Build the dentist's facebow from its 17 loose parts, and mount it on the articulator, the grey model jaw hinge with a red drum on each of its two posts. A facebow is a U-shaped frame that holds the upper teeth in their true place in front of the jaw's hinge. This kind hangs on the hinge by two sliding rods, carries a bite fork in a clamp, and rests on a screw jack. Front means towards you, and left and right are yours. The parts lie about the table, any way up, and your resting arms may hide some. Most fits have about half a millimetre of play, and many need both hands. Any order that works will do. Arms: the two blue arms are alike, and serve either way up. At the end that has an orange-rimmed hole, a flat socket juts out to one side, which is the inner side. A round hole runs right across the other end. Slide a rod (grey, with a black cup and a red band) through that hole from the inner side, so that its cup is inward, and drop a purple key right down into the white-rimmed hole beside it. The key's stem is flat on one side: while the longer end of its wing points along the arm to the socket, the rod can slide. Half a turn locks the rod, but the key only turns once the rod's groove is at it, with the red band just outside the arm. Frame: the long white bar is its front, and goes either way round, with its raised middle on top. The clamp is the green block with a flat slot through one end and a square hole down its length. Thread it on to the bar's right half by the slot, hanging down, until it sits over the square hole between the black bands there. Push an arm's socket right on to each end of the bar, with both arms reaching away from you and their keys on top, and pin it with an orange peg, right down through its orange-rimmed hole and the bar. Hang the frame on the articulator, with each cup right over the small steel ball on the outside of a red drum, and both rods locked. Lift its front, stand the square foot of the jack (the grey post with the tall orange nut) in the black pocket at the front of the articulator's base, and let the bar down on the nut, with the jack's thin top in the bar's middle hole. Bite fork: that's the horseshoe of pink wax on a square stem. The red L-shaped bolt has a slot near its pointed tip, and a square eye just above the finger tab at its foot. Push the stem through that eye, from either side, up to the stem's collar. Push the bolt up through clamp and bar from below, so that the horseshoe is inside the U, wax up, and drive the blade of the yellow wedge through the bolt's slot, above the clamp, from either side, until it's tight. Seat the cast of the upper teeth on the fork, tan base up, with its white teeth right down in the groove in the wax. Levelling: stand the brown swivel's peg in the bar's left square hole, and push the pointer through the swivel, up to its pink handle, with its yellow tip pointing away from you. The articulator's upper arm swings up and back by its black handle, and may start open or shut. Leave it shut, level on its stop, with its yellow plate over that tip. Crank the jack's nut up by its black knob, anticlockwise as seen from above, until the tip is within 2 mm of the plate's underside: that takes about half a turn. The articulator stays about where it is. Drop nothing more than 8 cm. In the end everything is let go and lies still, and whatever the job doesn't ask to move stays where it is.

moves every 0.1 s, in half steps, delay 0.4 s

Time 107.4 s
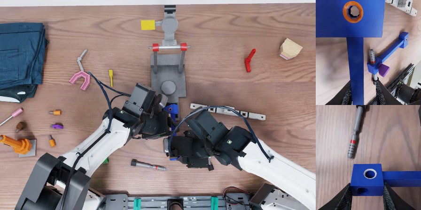C571 R518704278443582498497500600031 L515702299573568500568427505024

R503504496 L498508502
R503504496 L496508501
R503504496 L496508499
R503504494 L496508499
R503502496 L496508499
R503504494 L496508499
R501502496 L496510499
R503504496 L496508499
R501502494 L496508499
R501502494 L496508497
R501502494 L496508497
R520492514494512501490 L483476505504500501500
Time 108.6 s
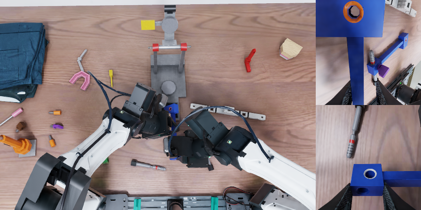C571 R518704278443582498497500600031 L515702300573568501568427505024

R536482535491522503490 L472442511509500497500
R553468556493534503490 L466422508508498499500
R552452572499538506490 L466418508506496499500
R538444570503532509490 L457424490488482510505
R527444566506526509490 L447426480472466519505
R511456543504516509490 L440438473463448526505
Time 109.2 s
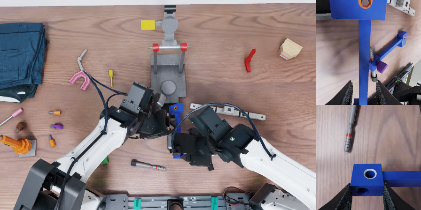C571 R523704281445584500507505600031 L512695300573568502568427505024

R502466525505508507490 L432458473458434531500
R495472515503504507490 L422504461447424537505
R496472513503504507490 L416538457442418542500
R495472515503504507490 L414558456443414545500
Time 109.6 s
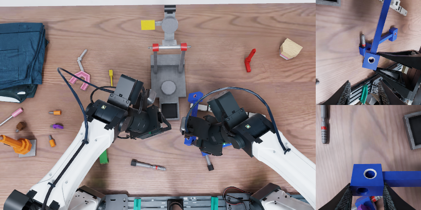C571 R530700289445583508522504597031 L505681295569573501571433522029

R495472515505504507490 L413568454447412547500
R495472515505504507490 L414592450451412548500
R495472515505504507490 L416610448455414549500
R495474515503504507490 L423628452459422547500
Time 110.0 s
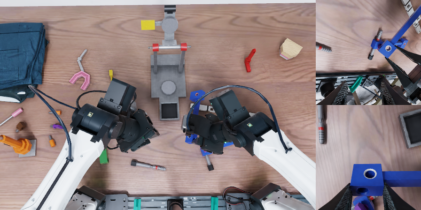C571 R530700289446583508522505597031 L495681288555584503565455561034

R495474515503504507490 L430634461466432543500
R496478511503502507490 L445616468476452534500
R499482508 L455598469479466529500
R499482508 L468564476484480521500
